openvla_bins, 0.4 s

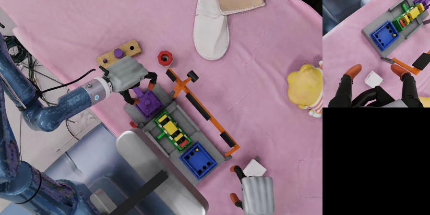R 194 203 1215, -22 -16 96, -3 -99 -17, 60, tips 29 91 127, 23 142 141, 4 69 73, -14 77 68, -33 79 67. L -48 -38 1230, 36 48 80, 68 -72 13, 37, tips -17 91 122, -3 124 150, 7 71 81, 25 77 72, 45 80 77. Camera 1374, 0 -15 -99

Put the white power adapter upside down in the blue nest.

151 127 146 118 113 165 166 128 128 128 128 128 128 128 128 128 128 128 128 128 128 128 138 95 104 124 131 127 116 128 128 128 128 128 128 128 128 128 128 128 128 128 128 128
